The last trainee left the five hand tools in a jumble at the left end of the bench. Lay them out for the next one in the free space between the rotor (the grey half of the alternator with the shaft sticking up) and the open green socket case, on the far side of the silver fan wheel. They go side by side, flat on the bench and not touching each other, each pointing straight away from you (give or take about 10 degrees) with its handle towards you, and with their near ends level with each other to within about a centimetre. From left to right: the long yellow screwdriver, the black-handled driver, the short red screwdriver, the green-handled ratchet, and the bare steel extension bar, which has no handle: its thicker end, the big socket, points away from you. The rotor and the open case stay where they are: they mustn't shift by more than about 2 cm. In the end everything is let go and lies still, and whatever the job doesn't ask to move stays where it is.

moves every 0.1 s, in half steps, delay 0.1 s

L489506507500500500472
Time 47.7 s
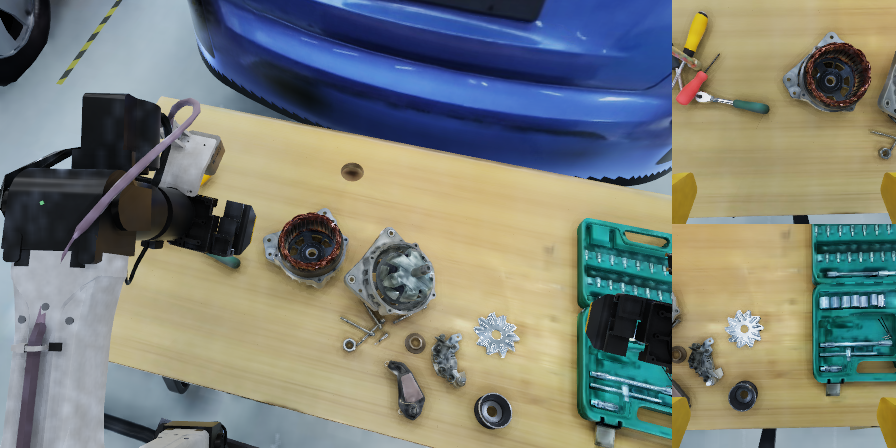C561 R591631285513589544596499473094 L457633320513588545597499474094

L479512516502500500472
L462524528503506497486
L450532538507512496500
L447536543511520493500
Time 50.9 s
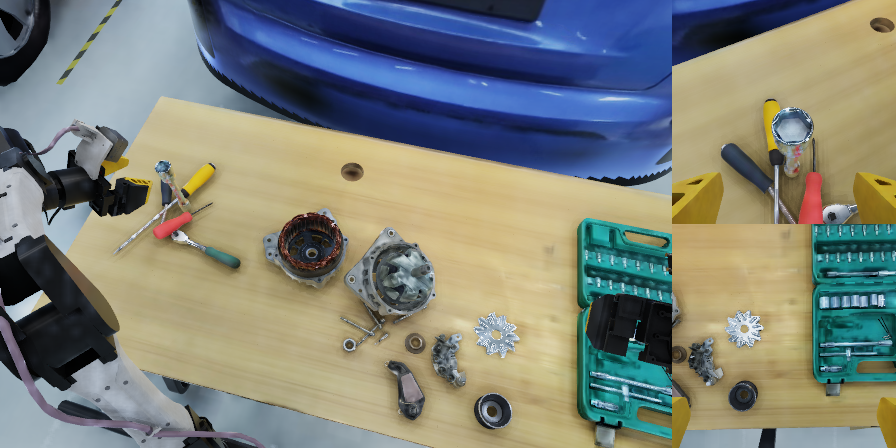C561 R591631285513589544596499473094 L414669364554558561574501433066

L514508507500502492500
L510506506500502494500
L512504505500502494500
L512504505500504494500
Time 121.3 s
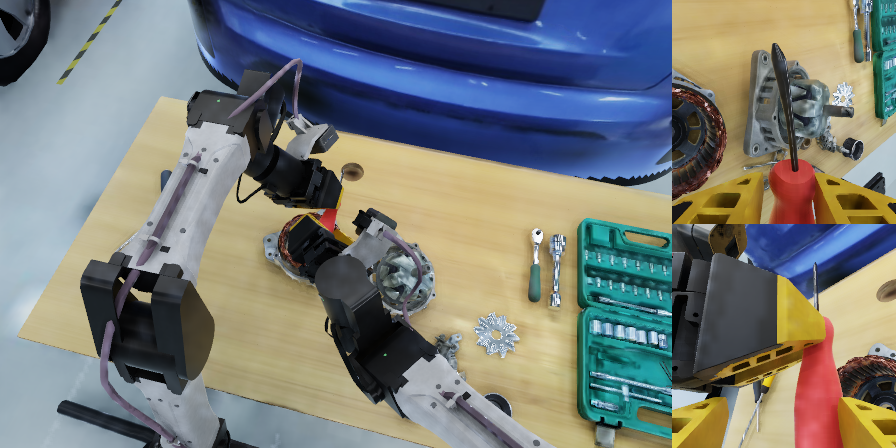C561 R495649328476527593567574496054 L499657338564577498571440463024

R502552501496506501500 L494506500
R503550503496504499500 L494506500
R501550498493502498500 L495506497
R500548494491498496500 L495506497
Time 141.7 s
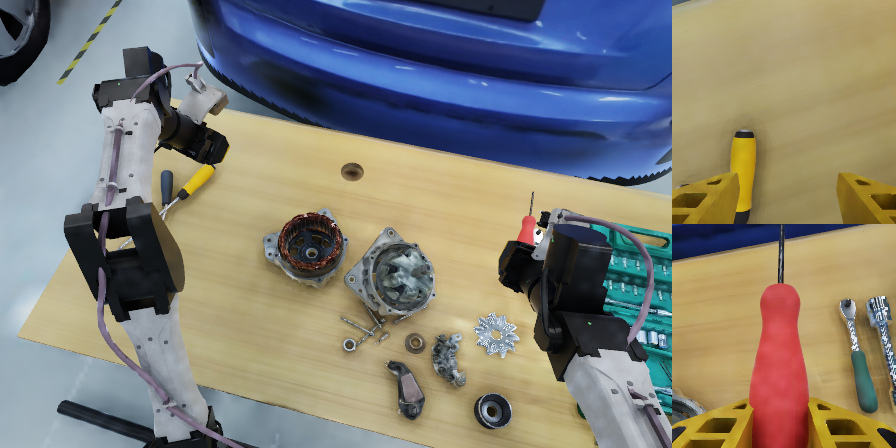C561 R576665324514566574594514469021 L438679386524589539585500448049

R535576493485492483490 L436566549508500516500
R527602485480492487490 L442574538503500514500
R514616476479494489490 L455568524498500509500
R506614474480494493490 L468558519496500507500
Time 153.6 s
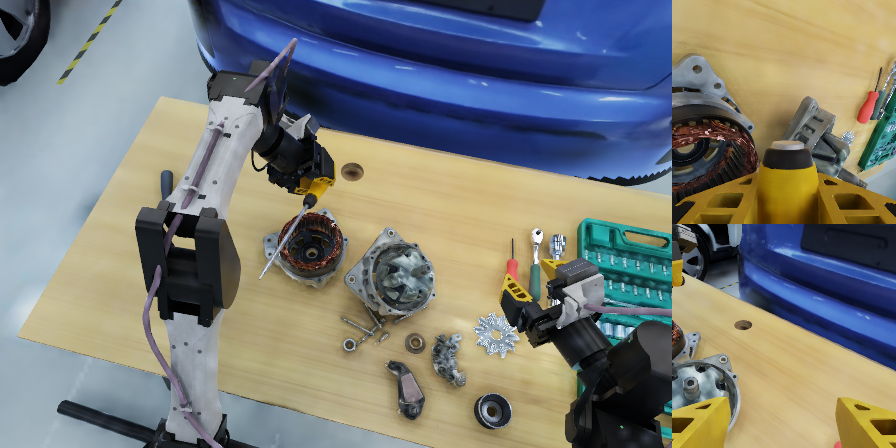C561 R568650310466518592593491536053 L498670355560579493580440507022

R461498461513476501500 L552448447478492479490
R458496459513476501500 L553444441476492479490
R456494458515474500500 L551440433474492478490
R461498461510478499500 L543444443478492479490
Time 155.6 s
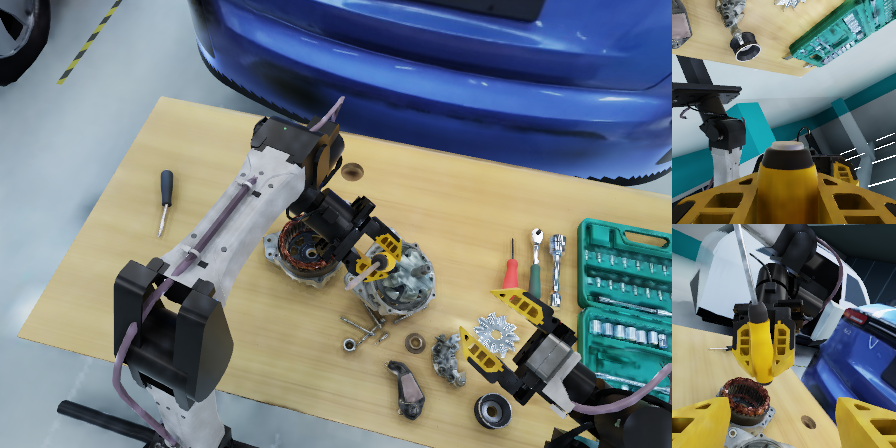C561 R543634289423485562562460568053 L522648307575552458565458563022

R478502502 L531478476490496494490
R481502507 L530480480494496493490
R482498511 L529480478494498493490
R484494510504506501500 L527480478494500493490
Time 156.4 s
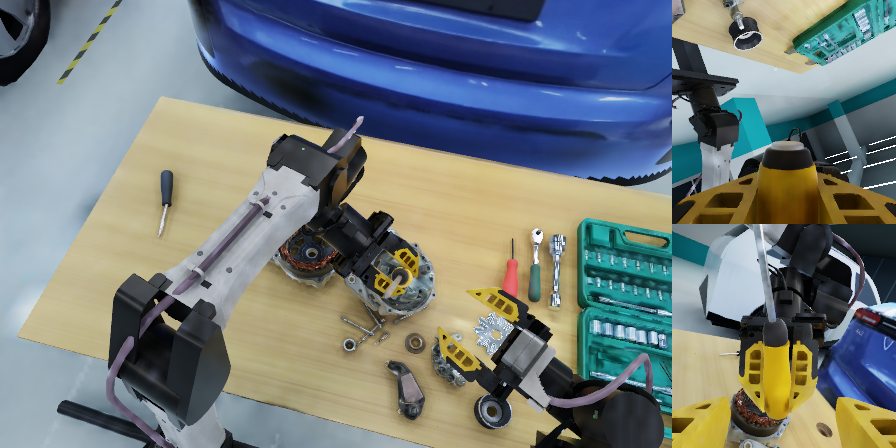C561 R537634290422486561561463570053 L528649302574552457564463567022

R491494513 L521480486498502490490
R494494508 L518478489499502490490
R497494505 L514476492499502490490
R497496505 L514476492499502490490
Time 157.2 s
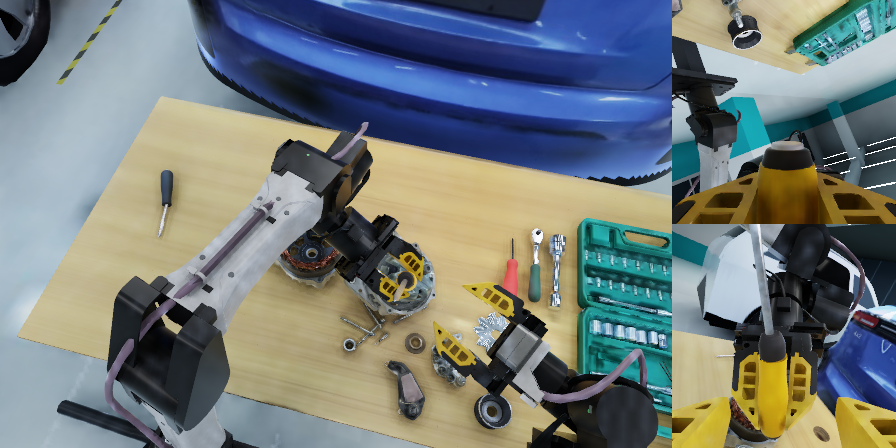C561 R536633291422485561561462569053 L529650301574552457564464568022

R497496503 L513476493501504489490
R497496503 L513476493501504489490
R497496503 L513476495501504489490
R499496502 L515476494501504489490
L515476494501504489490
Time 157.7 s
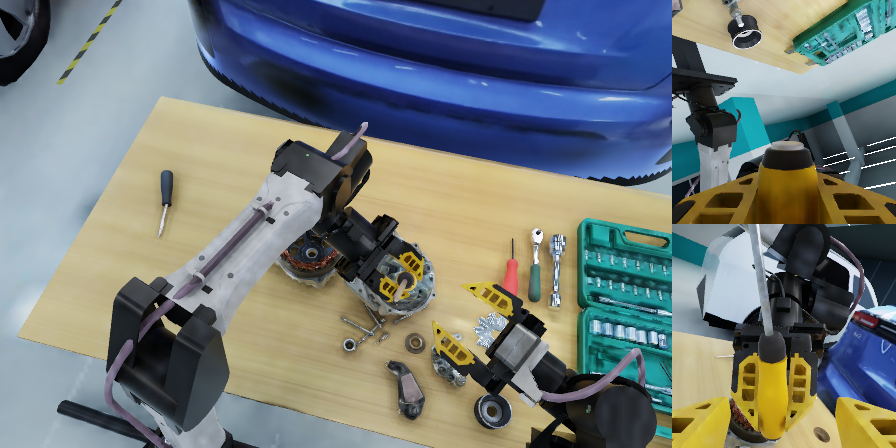C561 R535633292422485561562462569053 L529649301574552457564464568022

L515476496501504489490
L515476496501502487490
L515476496503504487490
R484500508498502500500 L509482494500502492490
R470500518 L505488495501502496490
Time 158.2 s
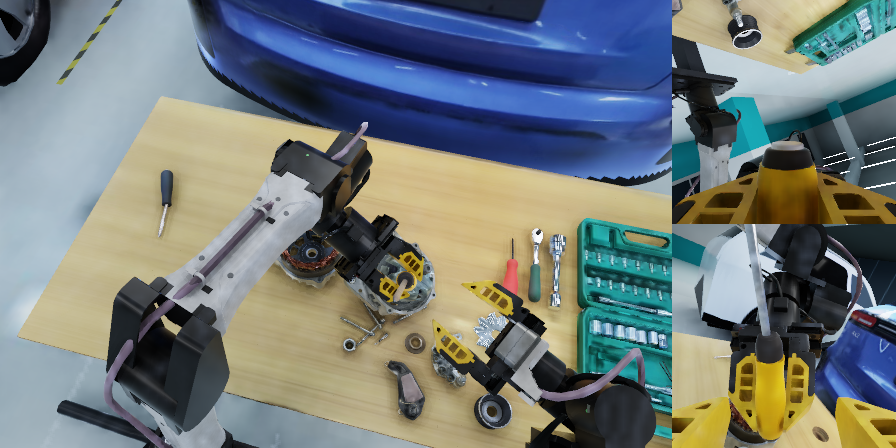C561 R535633292423485561562463569053 L529649301574552457564464568022

R462500528498504499500 L500494494500502500490
R465502534498508499500 L499496496
R475504531498510499500 L498498499502502501490
R483502529500510500500 L500496498
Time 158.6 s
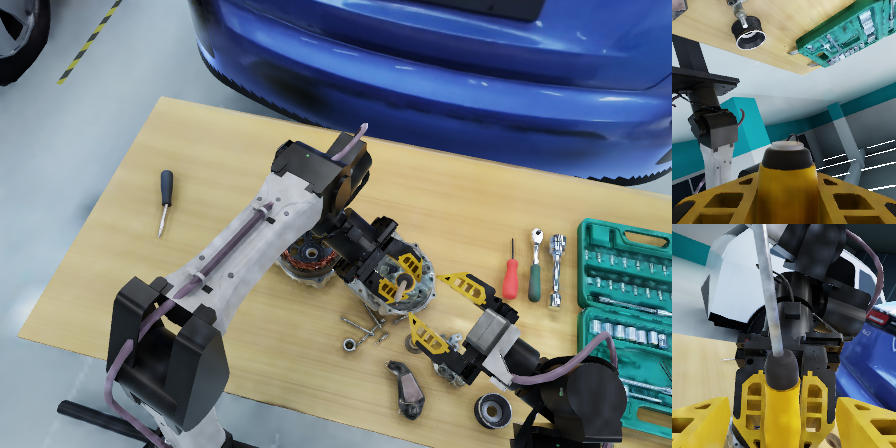C561 R527634295422487561561465571053 L528650301573553457565467569022

R486502526500508500500 L504492499505502497490
R487502522500506498500 L506490499505502495490
R488500518 L506488499505502495490
R493500512 L506486499505502495490
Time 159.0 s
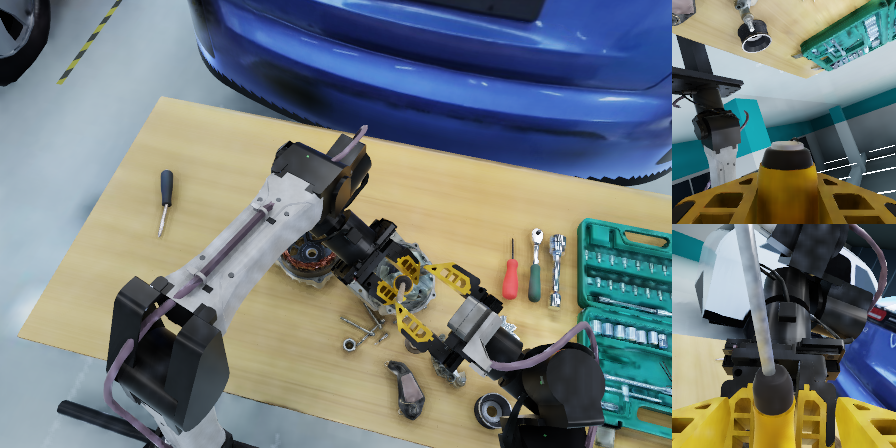C561 R524634298423488563563465570053 L528651301572554457565468569022

R492504510498504500500 L506486499505502495490
R490504511 L506486500505502495490
R492502510 L506484500502502493490
R498504509 L506484500502502493490
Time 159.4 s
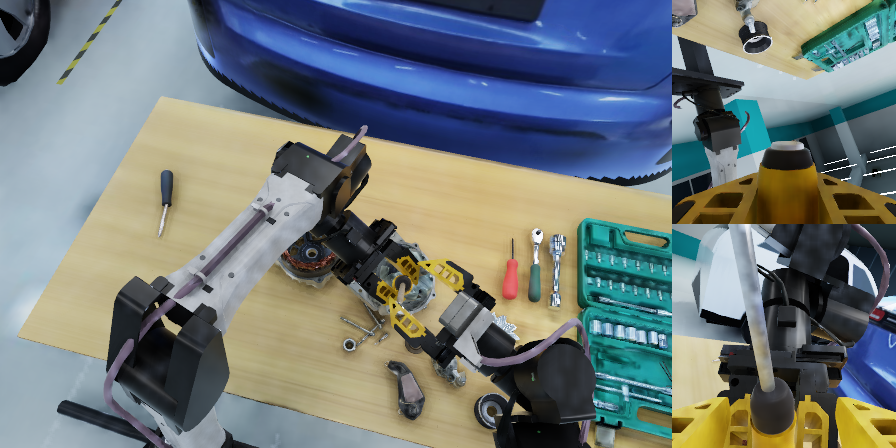C561 R522634300424488564563466569053 L528651301572554457565468569022

R499502504 L506484500504502493490
R502502501 L508484500504502493490
R504504501 L508484500504502493490
R504504501 L508484500504502493490
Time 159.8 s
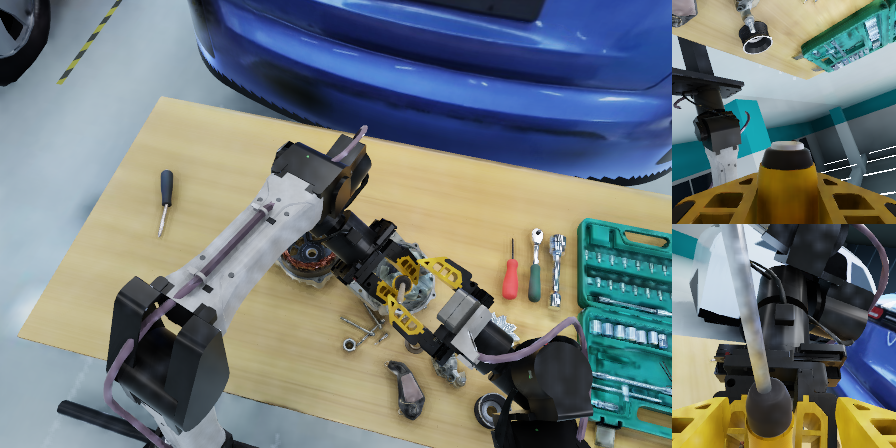C561 R522634300425489565564466569053 L528651301572554457565468569022

R504504501 L508484500504502493490
R504504499 L506484500504502493490
R502504500 L506484500504502493490
R502504500 L508484500504502493490
R502504500 L508484498504502493490
R502504500 L508484498504502493490
R502504500 L506484499502502493490
R501504498 L506484499502502493490
R501504498 L508484500504502493490
R502504500 L508484500504502493490
R502504500 L508484500504502493490
R502504500 L506484500504502493490
R504504499 L506484500504502493490
R504504499 L508484500504502493490
R502504500 L508484500504502493490
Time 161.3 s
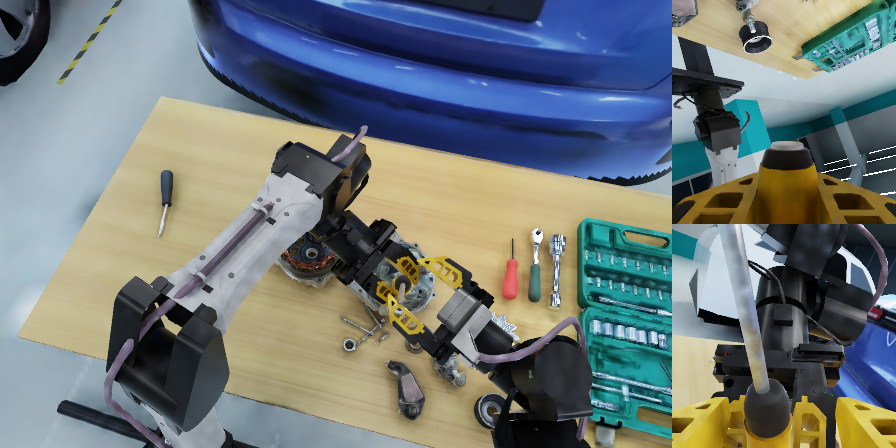C561 R522634300425488565564466569053 L528651300572554457565468569022

R501506498 L508484498504502493490
R501506498 L506484499504502493490
R501506498 L506484499502502493490
R502506500 L508484500504502493490
R501506498 L508484500504502493490
R501506498 L508484500504502493490
R501506498 L506484500504502493490
R501506498 L506484500504502493490
R501506498 L508484500504502493490
R502506500 L508484498504502493490
R502506500 L508484498504502493490
R500506500 L506484500502502493490
R500506500 L506484500504502493490
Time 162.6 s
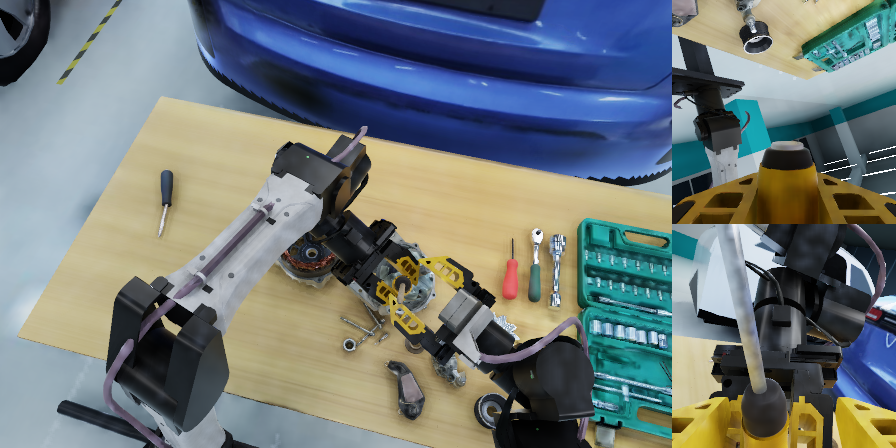C561 R523634300425488564564465568053 L528651300572554457565468569022

R500506500 L508484500504502493490
R498510499496500501500 L506488499505502495490
R496514499495498505500 L501492498503502497490
R495518497496498507500 L497496497502502501490
R493528496490498509500 L495498497502502501490
R493532496487498505500 L500496498
R495526497487498505500 L502494500
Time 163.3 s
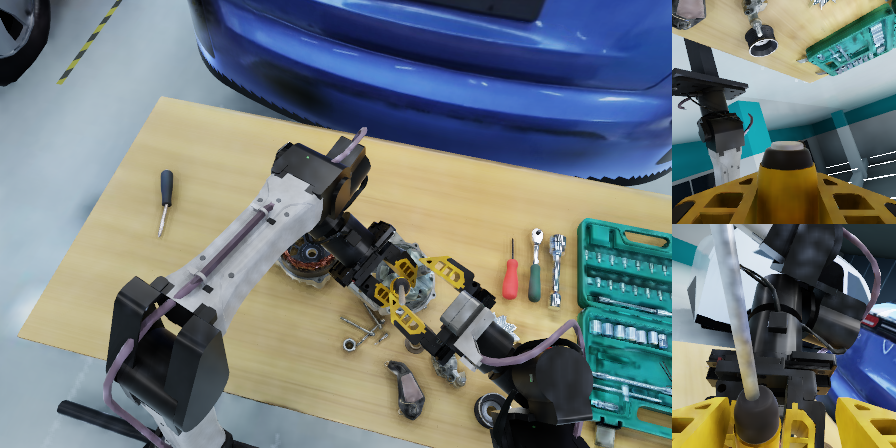C561 R523634300425485564565465568053 L527653300570556456566470569022

R495520497491500504500 L504490501503502495490
R495520497490500502500 L504490501503502495490
R495520497490500502500 L504490501503502495490
R495520497490500502500 L504490501505502495490
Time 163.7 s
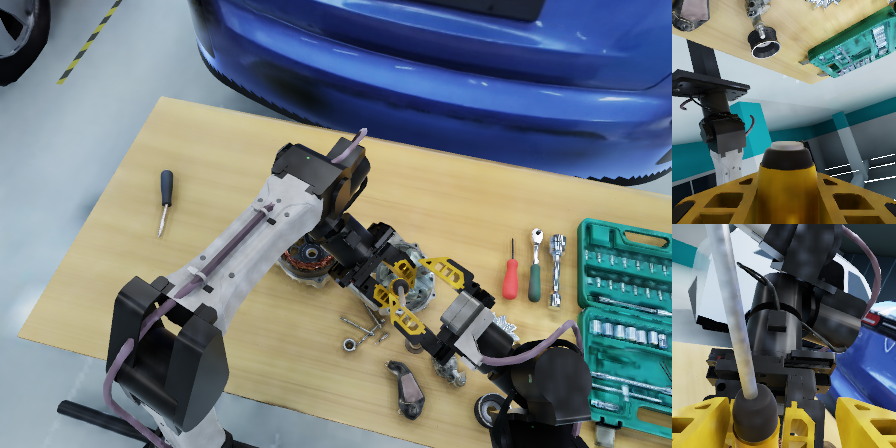C561 R523634300425484564565466568053 L526653300570557456567471569022

R495520497490500502500 L506488500505502495490
R495520497490500502500 L506488500505502495490
R495520497490500502500 L506488500505502495490
R496516499492500502500 L506488500505502495490
R498510500 L506488500502502493490
R500506500 L506488500502502493490
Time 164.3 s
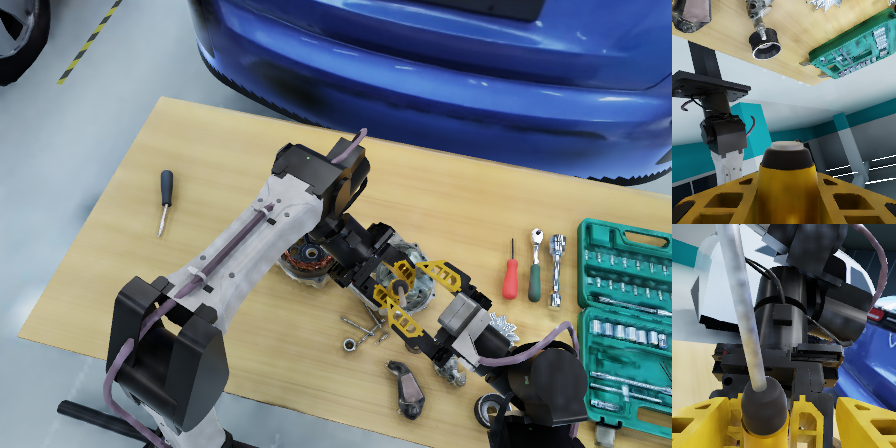C561 R522636300425486564565468569053 L526653300570557456567471569022

R500506500 L507486502504502493490
R500506500 L507486502504502493490
R500504500 L506486500504502493490
R500504500 L507486502504502493490
R500504500 L507486502504502493490
L506486500504502493490
L506486500504502493490
L506486500504502493490
L506486500502502493490
L506488500502502493490
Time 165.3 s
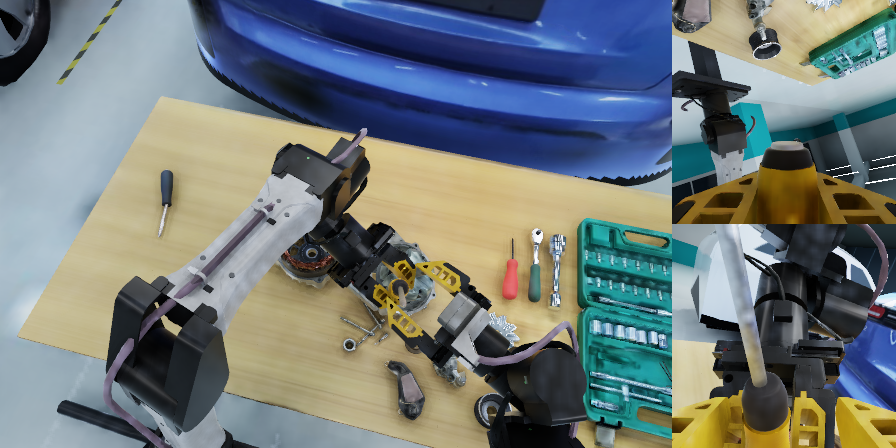C561 R522636300425486564565469569053 L526653300570557456567471569022

L507488502502502493490
R495502497 L506486500502502493490
R491504496 L506486500502502493490
R491504496 L507486502502500493490
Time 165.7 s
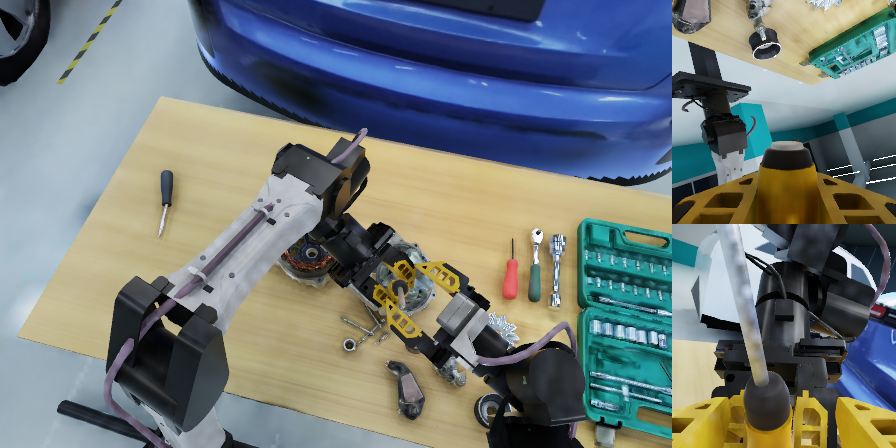C561 R522637300425487564565469570053 L526653300570557456567470568022

R493502498 L507486502502500493490
R498500500502502500460 L506488500
R500498500502502500460 L506488500
R500496502502500500469 L506488499
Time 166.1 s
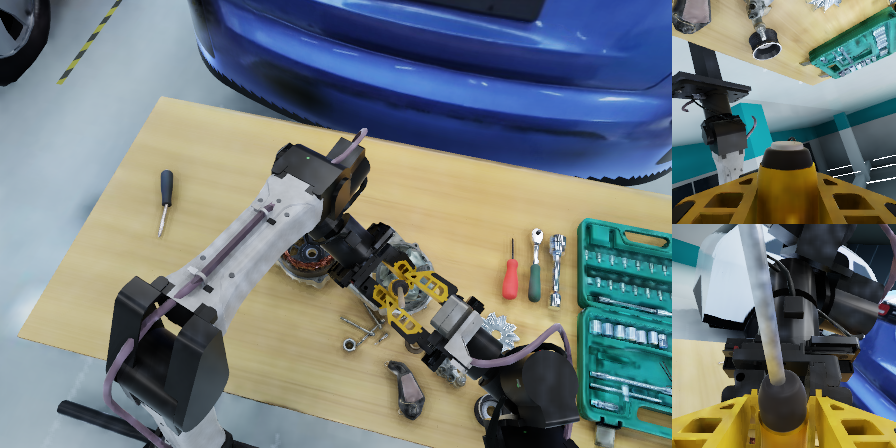C561 R520638299425487564565470570022 L526653300570557456567471568022

R500496500504500499479 L506486500
R500496500502500500479 L506486500
R500496500502500500479 L506486500
L506486500
L506486500
L506486500
L506486500
L506488500
L506488500
L506488499
L506488499
L506488500
L506488500
L504488501
L506488500
L506486500
L506486500
L506488500
L506488500
L506488500
L506488500
L506488500
L504488501501500496532
L504488501501500496532
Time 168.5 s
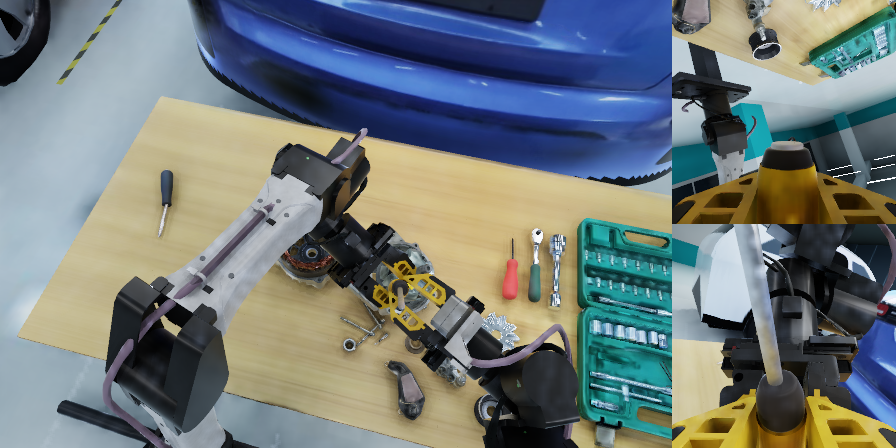C561 R520638299425487564565470570022 L526653300570557456567470568025

L504490501501500498524
hold
L500506506
L498508507
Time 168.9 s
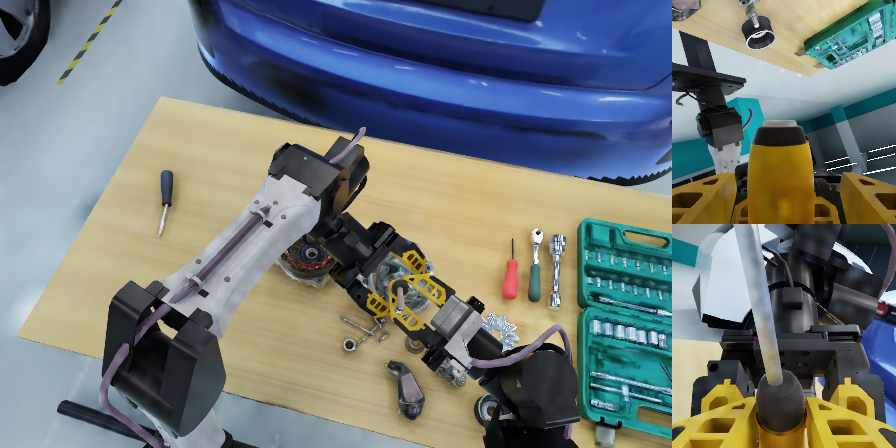C561 R520638299425487564565470570022 L527650299572554456566468569052

L492504510
L487500514
R512500491 L480494520505502503500
R526502481 L472492526508502500500
R550508469498500500490 L467494533515502494500
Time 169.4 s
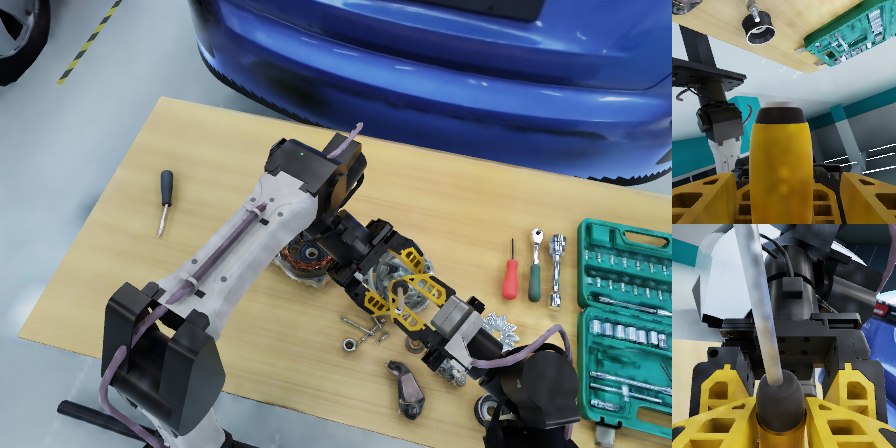C561 R521637299425486564565469570022 L525648299572553456565468569052

R568522460494502500490 L467498533520502489500
R551530464490500501490 L475502525516502490500
R547536482477502500490 L462500528520504491500
R554544501465508499490 L447500534526504489500
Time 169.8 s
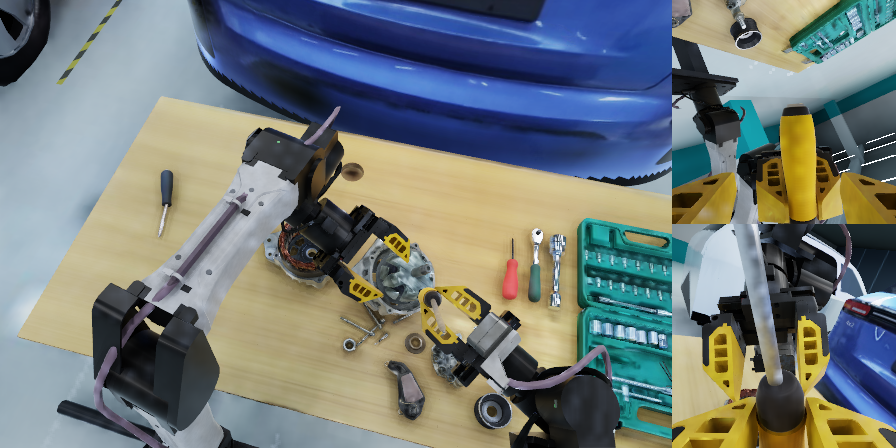C561 R531637295427487567567469567022 L521645303577551460562459567052

R556538517463516499490 L430508547535502493491
R545512523472516497490 L425512552542502495491
R538494534478518493490 L422520549543502505495
R540492543477522491490 L421530547541504516500
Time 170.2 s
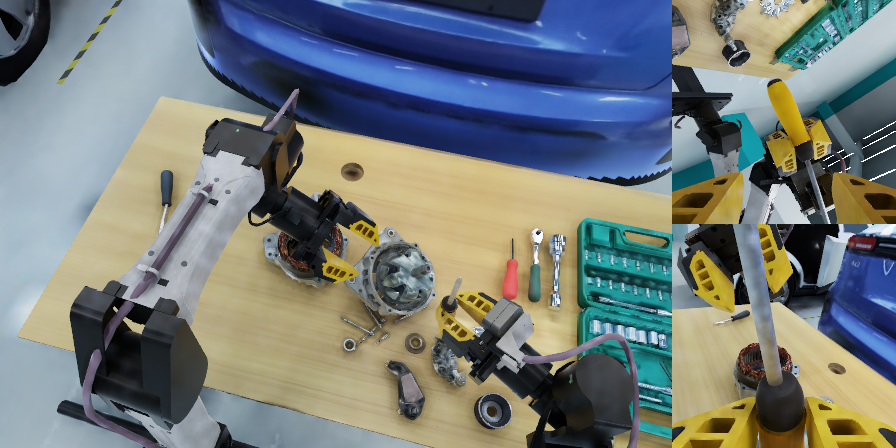C561 R539646297433509573573489568022 L510644312582550472556444561044

R542498551475526490490 L419540546538504527500
R544506557472530489490 L417544546535502532500
R542510559470530489490 L414544549532502537500
R541508562470530489490 L412544550531502540500
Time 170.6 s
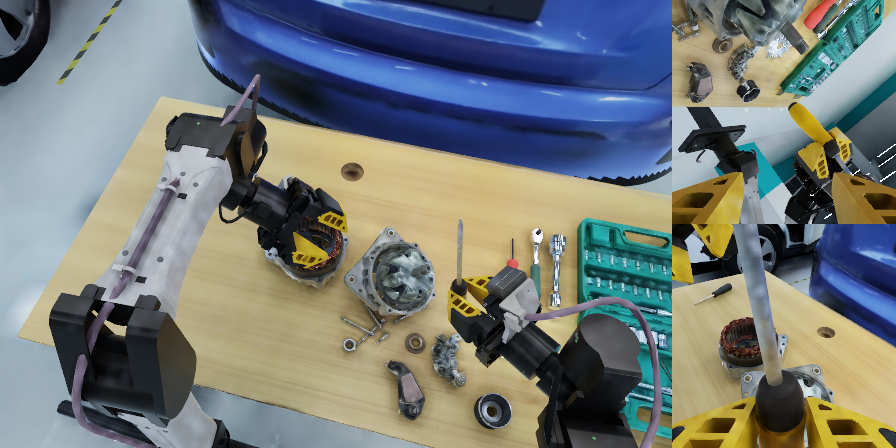C561 R543648304442525577580498561022 L501647318579559481558439554044

R534508559470528489490 L408546553527502542500
R530508558469526492490 L406552553524502543500
R524502543480520493490 L426548542518504537500
R524504543480522495490 L425554544514504538500
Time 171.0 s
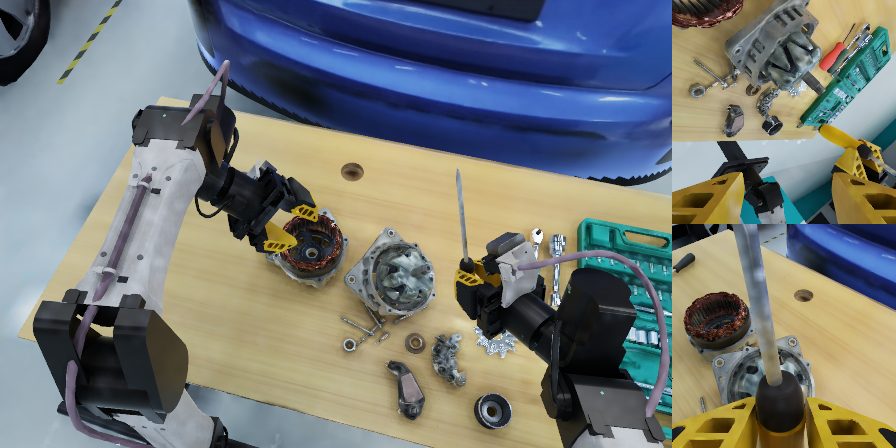C561 R548651312454544577587504550022 L490650324570571492565440547044

R522506544474522496490 L418558550512504540500
R518506539479520499490 L426554548509504535500
R519506543477522498490 L419560548508504537500
R521508542473522499490 L414562551506506538500
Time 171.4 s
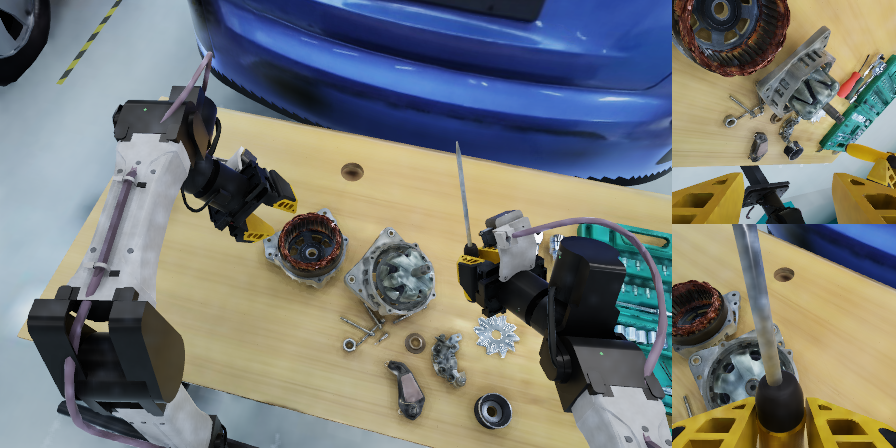C561 R550653318463556574591507541022 L481653329562578499572444542044

R517504541479520499490 L421556547505506536500
R519508543477522498490 L417558546507506535500
R519512543471524499490 L414560549509506537500
R517508541479520499490 L422554543507506533500
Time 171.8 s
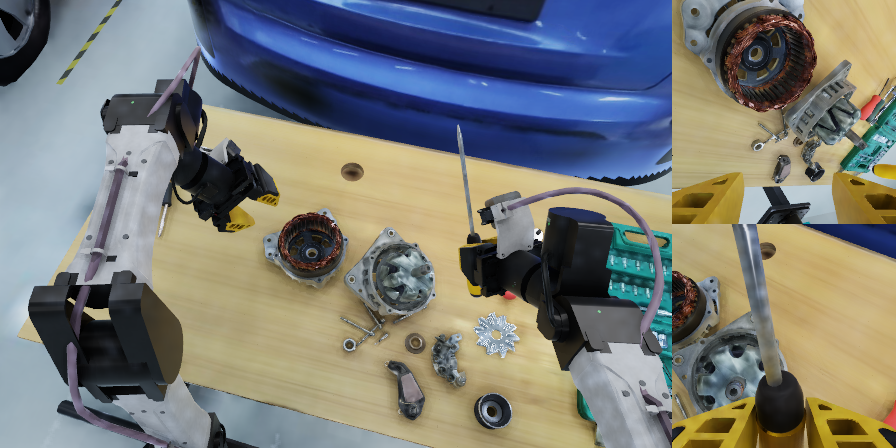C561 R553655323470568567594510531022 L472657336553584504578449538044

R519514543477522498490 L416556542509506535500
R519518543470524497490 L411558548513506536500
R514512538479520499490 L423554536508504531500
R516520539477522498490 L421560531505504534500
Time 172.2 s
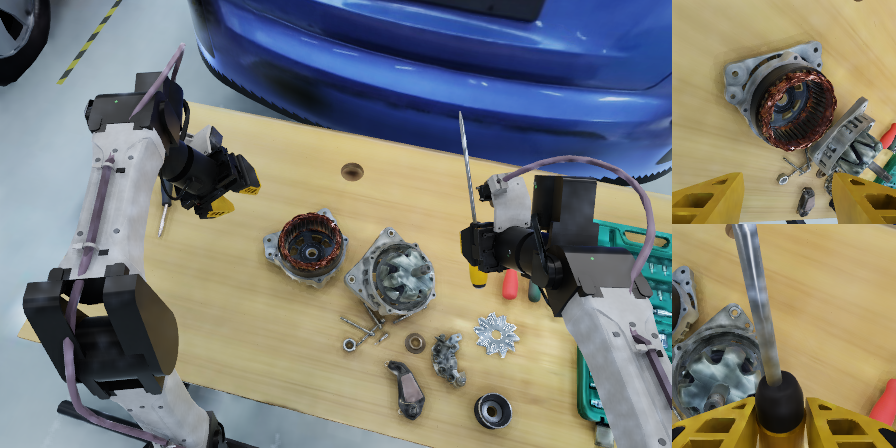C561 R555658330479579557597512519022 L462660344543589516583454531044

R518522537470524497490 L416568534505504536500
R514518538479520499490 L425568523500504531500
R516528537479522497490 L417574521496502532500
R517530535472526497490 L412576529501504535500
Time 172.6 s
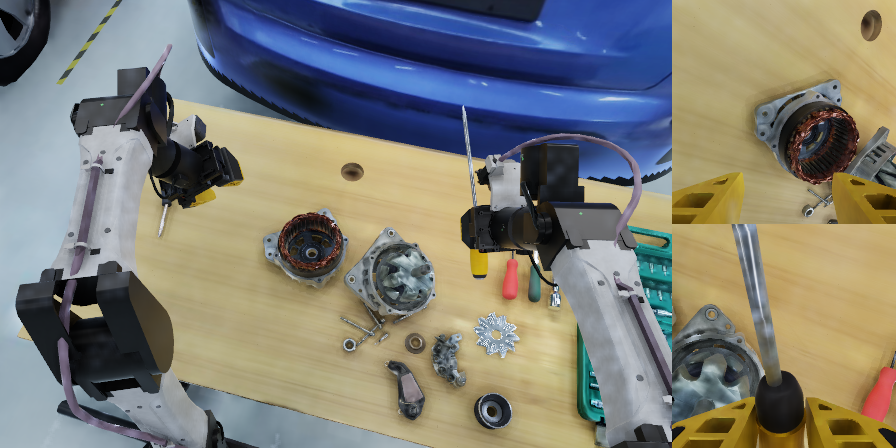C561 R557661334485587547599512510022 L455662350536590524587458526044

R512524532479522497490 L423574522498502532500
R513538536479526497490 L418578519494502533500
R517546535474530496490 L414578526497502536500
R515542533481526497490 L423574520494500533500
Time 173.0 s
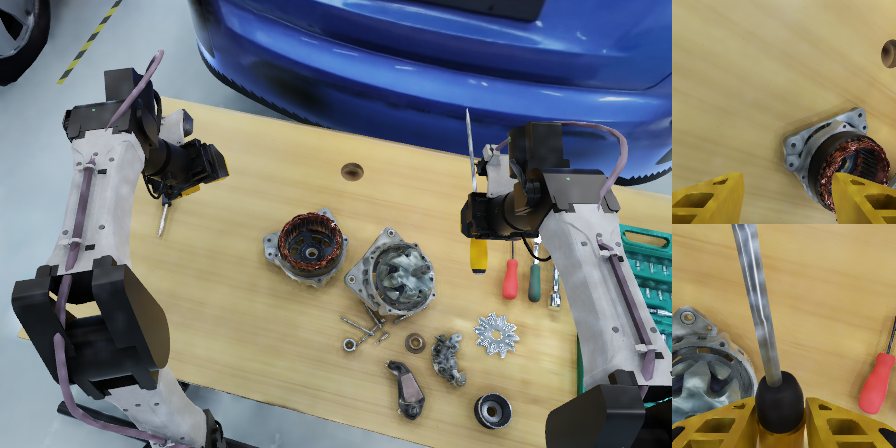C561 R559665338490593536599511499022 L446665356527590533591465521044

R514558531481530497490 L418578517492500533500
R516564529478534495490 L411580523495500536500
R511554526483528496490 L418578519494500533500
R509566518479526497490 L415584514490498534500
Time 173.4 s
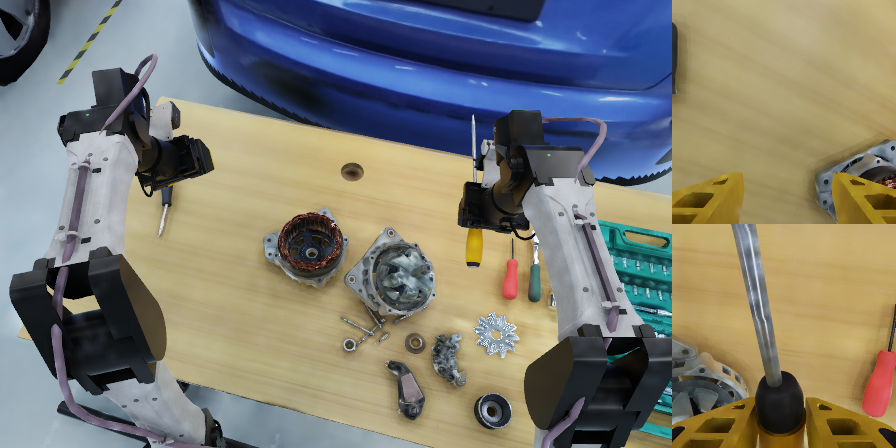C561 R561673344496597526599508485022 L437668362518589541595473518044

R509570512477524498490 L410586521493498535500
R507558513483520498490 L420582517492498531500
R506552507481516499490 L416590511488498532500
R502540501479512499490 L411594517488498534500
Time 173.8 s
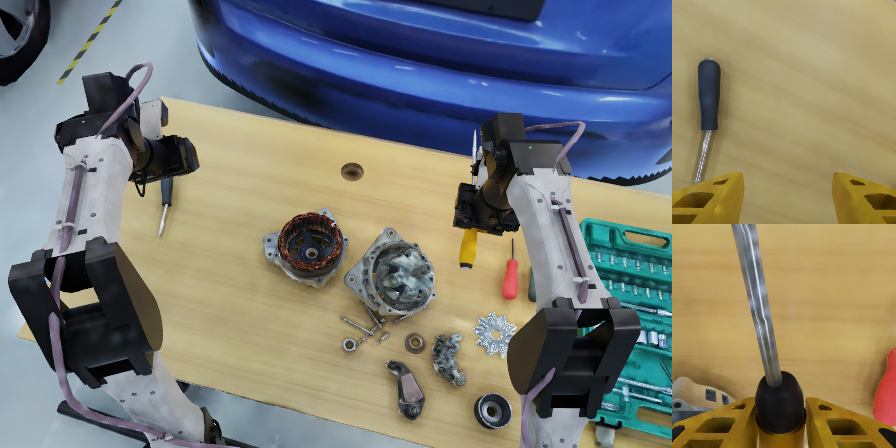C561 R562683345499599513597504475022 L427672369507587548597483516044

R502528508485508498490 L421588512487496530500
R502534508491506498490 L421598506484496525500
R501536504493504498490 L425598507485496522500
R501530498493504498490 L435592502483496521500
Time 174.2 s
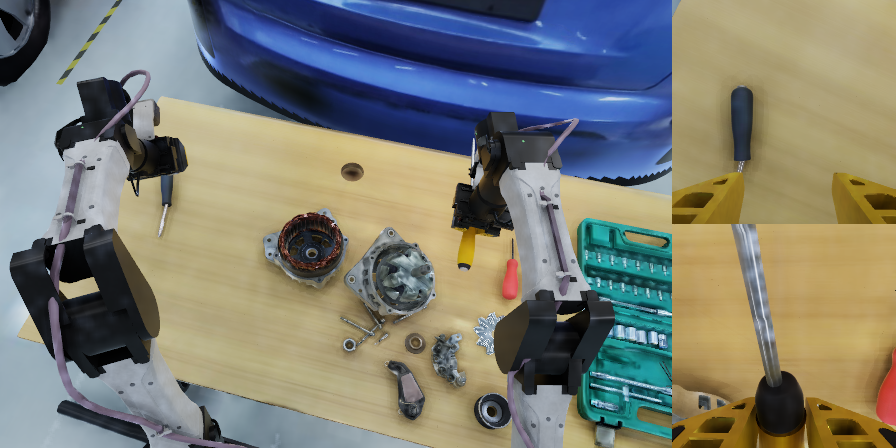C561 R562685346499600508596503474022 L419676374500586552598491515044

R501536498493504498490 L445596496482496517500
R501540498491504498490 L451592496483496515500
R501544496489504499490 L453592494483494513500
R500550492487504499490 L461598483480494511500
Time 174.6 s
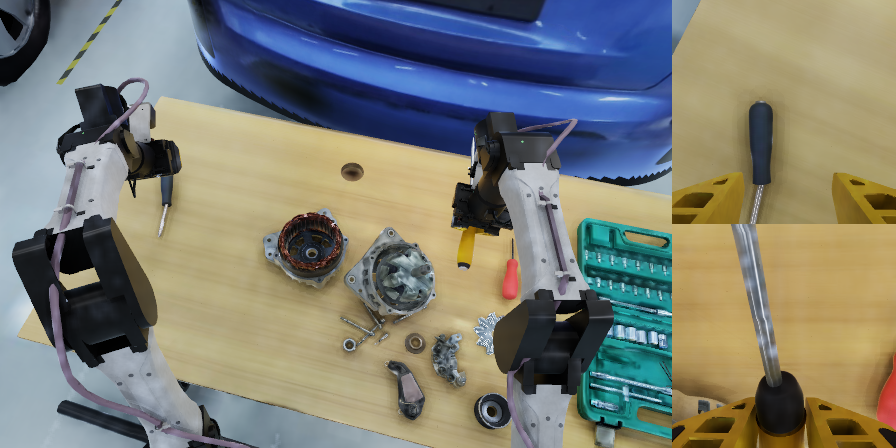C561 R562686347500600508596502474022 L415682377498585553599494514044

R500544494489504499490 L466594482480494511500
R500536494491504498490 L472590478480494511500
R500536494491504498490 L472586478480494511500
R500536494491504498490 L472580478480494509500
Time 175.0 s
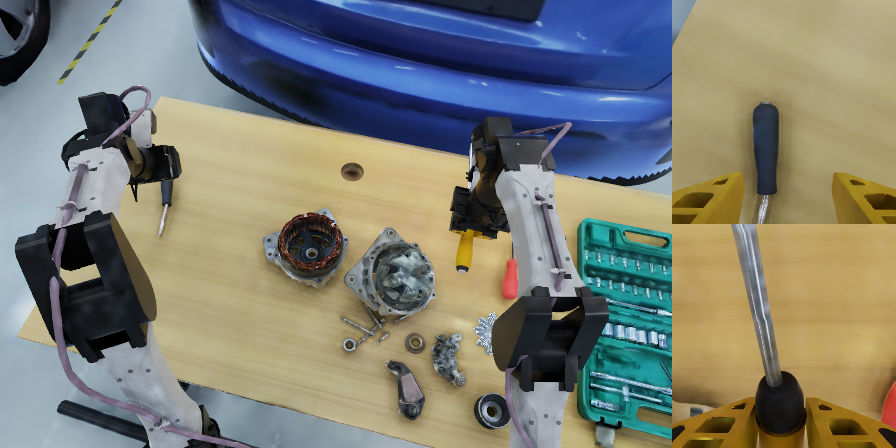C561 R562688346500600506596502473022 L413686378497585553599495514044

R500538494487504499490 L472580478480494509500
R500538494485504500490 L472582478480494509500
R501534496485504500490 L474584478482494509500
R500526500491504498490 L474580478480494509500
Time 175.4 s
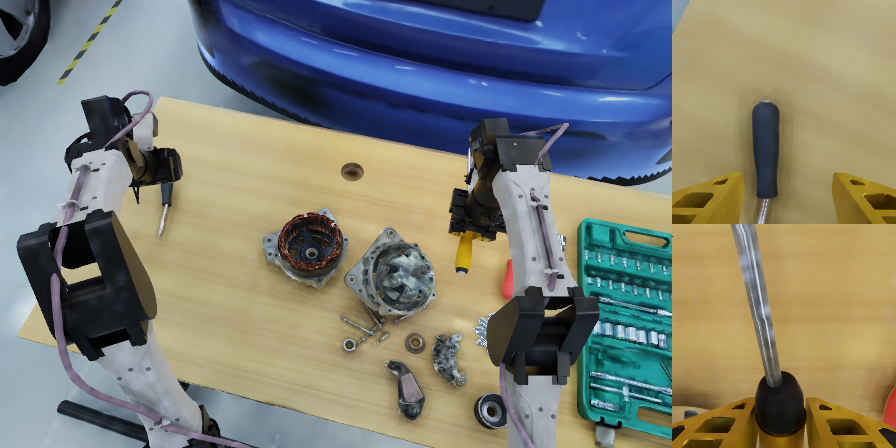C561 R562691346500600502596501473022 L413688378497585553599495514044

R500518502494504500490 L473574476480494509500
R500514500496504499490 L474568478480494509500
R501516498494504500490 L474566478482494511500
R501518496491504498490 L474566478482494511500
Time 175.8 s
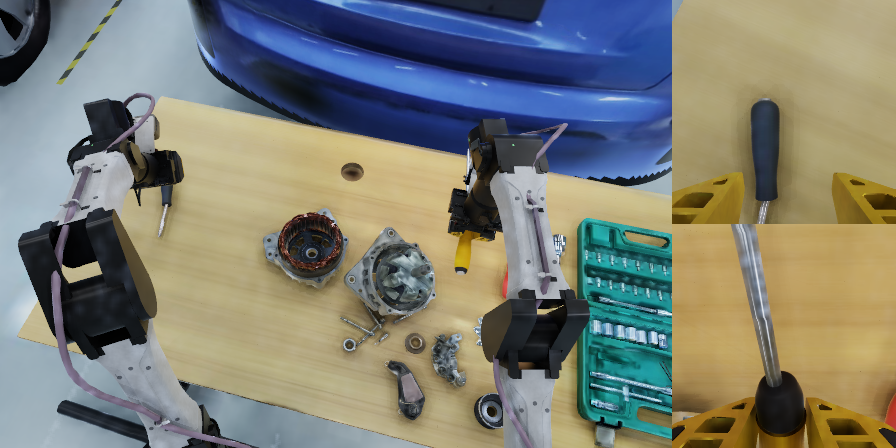C561 R562691347500600502596501473022 L413690378497585552599495514044

R501518496491504498490 L474566478482494509500
R501518496491504498490 L474564478482494509500
R501518496491504498490 L474562478482494509500
R501516496494504500490 L474564478482494511500
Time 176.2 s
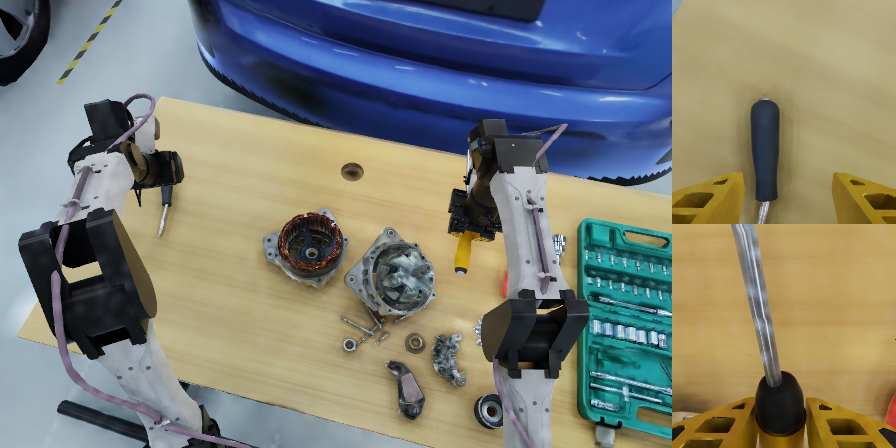C561 R562692346500600501596500473022 L413690378497585552599495514044

R501514498494504500490 L474564478482494511500
R501512498494504500490 L474564478482494509500
R501514498494504500490 L474562478482494509500
R501512498494502500490 L474562478482494511500
R501512498494502500490 L474562478482494511500
R501510498 L474562478482494509500
R501508498 L474562478482494509500
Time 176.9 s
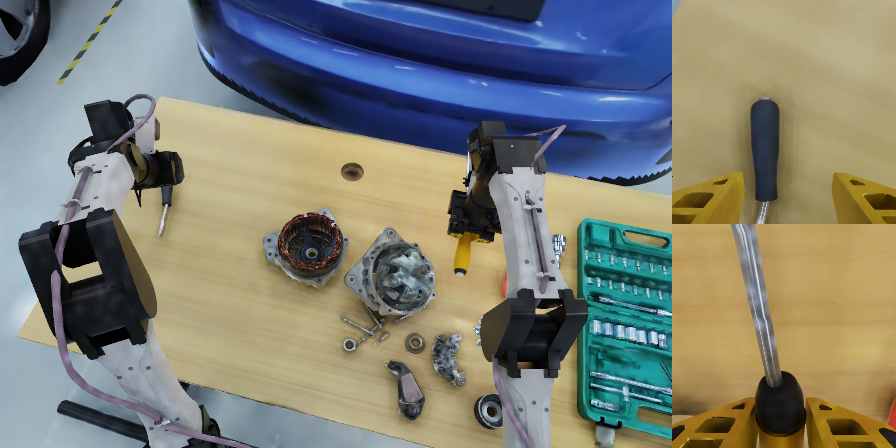C561 R562693346500600501596500473022 L413690378497585552599495514044

R501508498 L474562478482494511500
R500508500 L474562478482494511500
R500504500 L474562478482494509500
L474562478482494509500
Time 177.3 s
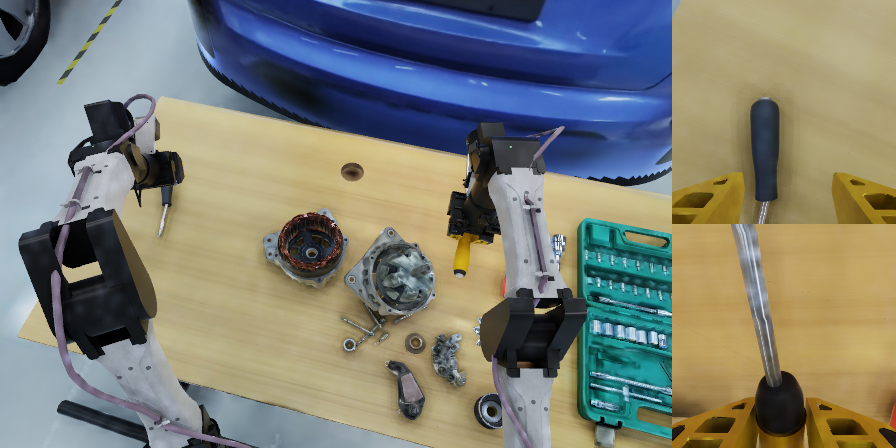C561 R562694346500600500596500472022 L413690378497585552599495514044

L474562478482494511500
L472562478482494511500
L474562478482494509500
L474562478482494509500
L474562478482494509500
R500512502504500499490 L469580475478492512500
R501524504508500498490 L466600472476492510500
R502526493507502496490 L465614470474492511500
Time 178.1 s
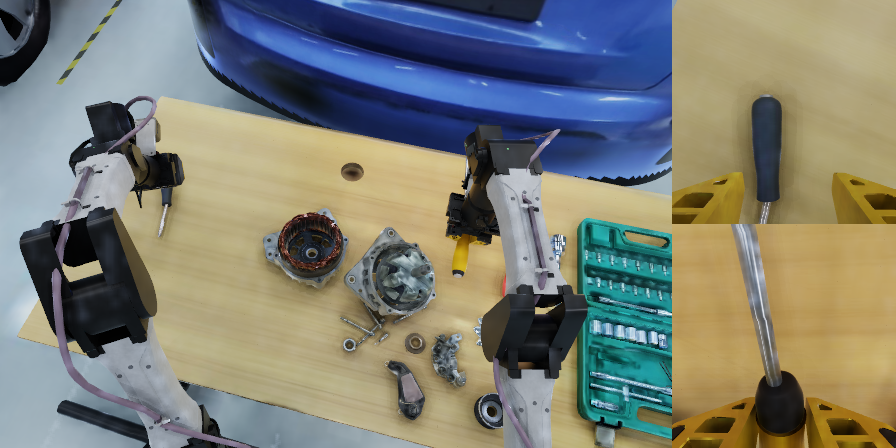C561 R562701347500600499596500472022 L412695377496587550599496515044

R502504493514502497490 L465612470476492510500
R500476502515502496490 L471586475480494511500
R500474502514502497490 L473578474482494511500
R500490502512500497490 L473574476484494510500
